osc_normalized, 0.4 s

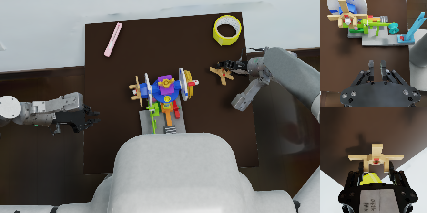R 490 -208 76, 31 45 -84, 16 84 52, 44. L 308 201 192, 9 -78 -62, -99 -12 0, 13. Camera 10 23 1291, 28 -1 -96, -3 -100 0

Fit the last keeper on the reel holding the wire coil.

[-0.082, 0.076, 0.091, 0.235, 0.322, -0.241, 0.15, 0.000, 0.000, 0.000, 0.000, 0.000, 0.000, 0.62]
